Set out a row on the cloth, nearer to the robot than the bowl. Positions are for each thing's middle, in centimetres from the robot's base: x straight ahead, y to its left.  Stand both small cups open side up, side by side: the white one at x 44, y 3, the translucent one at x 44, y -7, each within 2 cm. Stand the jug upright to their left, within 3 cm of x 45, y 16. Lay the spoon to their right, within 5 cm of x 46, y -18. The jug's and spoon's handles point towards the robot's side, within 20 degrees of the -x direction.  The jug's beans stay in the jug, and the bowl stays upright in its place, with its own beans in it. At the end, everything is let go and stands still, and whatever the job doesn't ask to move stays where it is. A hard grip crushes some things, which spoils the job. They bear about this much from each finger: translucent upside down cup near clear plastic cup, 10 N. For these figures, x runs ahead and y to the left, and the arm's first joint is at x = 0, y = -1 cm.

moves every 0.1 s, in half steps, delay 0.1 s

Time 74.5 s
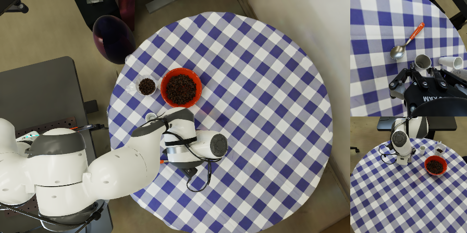C586 R502822244461592497437475573040e442679227

R459484483456528524500
R460486484456528524500
R462492486456528526500
R466498489456528524500
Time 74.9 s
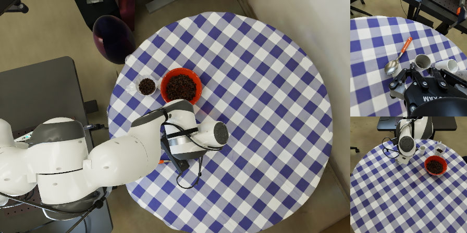C586 R493820243449585488450482585040e443680232

R471502490461526523500
R484504490468520518500
R491508492473516513500
R497510493478512510500
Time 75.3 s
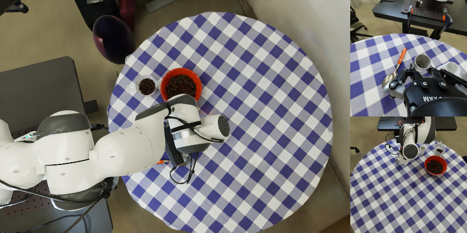C586 R486820242436574480464493593040e445684236

R499510496482510509500
R500510498484508507500
R506512499489506504500
R510514500491504502500
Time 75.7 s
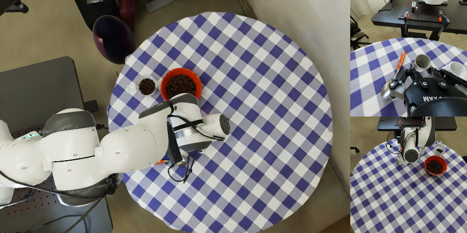C586 R484822241432570478468498595040e447688237

R514514501
R514510501
R514504501
R514500501
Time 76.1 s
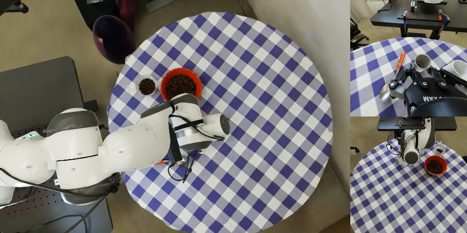C586 R484824241432570478469499595040e448690238

R514498501
R514498501
R512498500
R510498502
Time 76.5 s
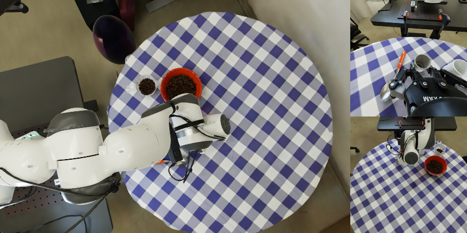C586 R485824241432569477469500595040e448690238

R507500504
R503500505
hold
hold
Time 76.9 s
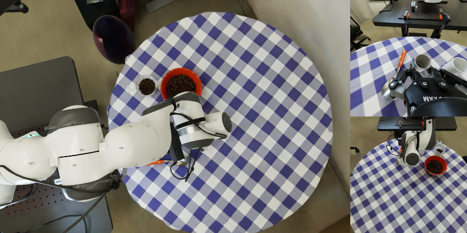C586 R486824241432569476468501595040e449691239

hold
hold
hold
hold
R498498500502500498524
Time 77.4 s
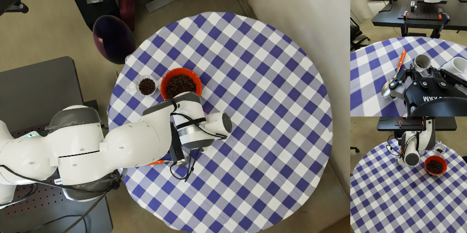C586 R485824241432569477469501595040e449691239

R498498500502500498524
R498498500502500498521
R498498500502500498512
R500486500
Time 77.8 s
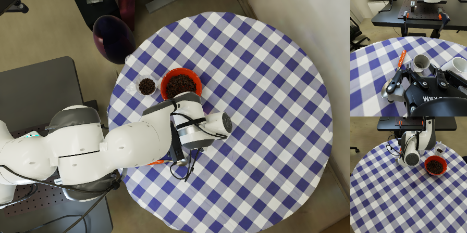C586 R485824241432569477469501595063e449691239

R502474500
R508438502
R509406504
R511380504
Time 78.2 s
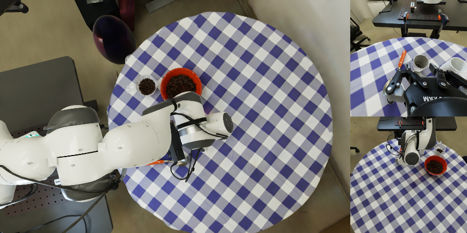C586 R486820241432570477469501595065e448689239

R511370506
R507392506
R503418505
R497454504
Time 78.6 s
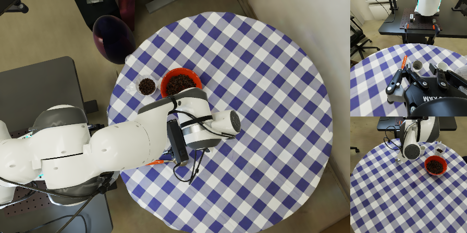C586 R490802242432570478470502595065e443681239

R494480501
R492496500
R490500500
R492498500
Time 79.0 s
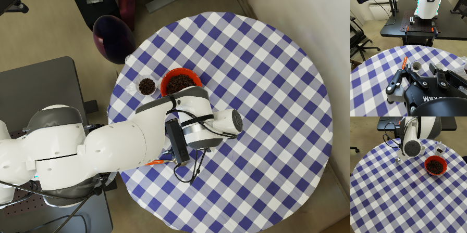C586 R489800242432570478470501595065e442679239

R496498501
hold
R500496498
R500496498
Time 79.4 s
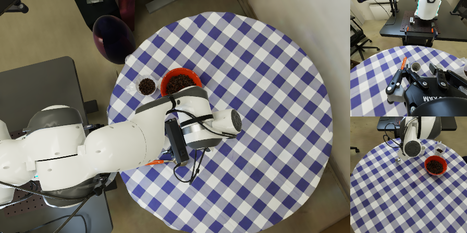C586 R489800242432570478469500595065e442679238

R500496498
hold
hold
hold
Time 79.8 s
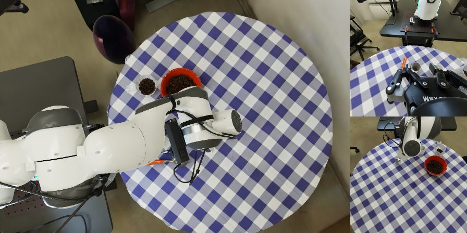C586 R489799242432570478469500595065e441679238

hold
hold
hold
hold
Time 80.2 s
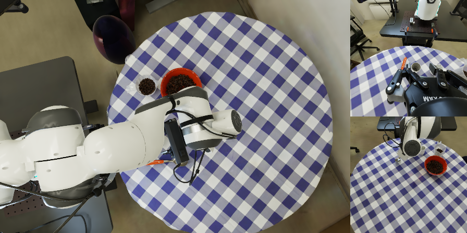C586 R489799242432570478469500595065e441679238

hold
hold
hold
hold
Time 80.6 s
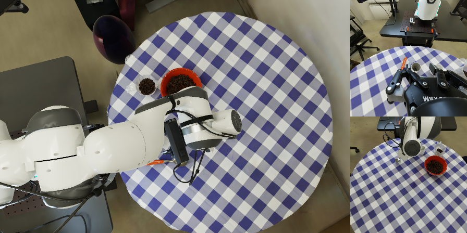C586 R488799242432570478469500595065e441679238

hold
hold
hold
hold
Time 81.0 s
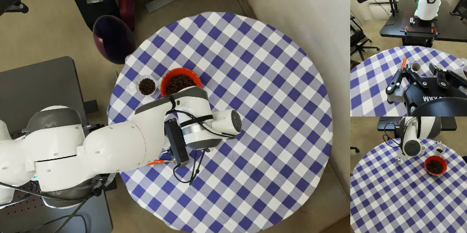C586 R488799242432570478469500595065e441679238

done
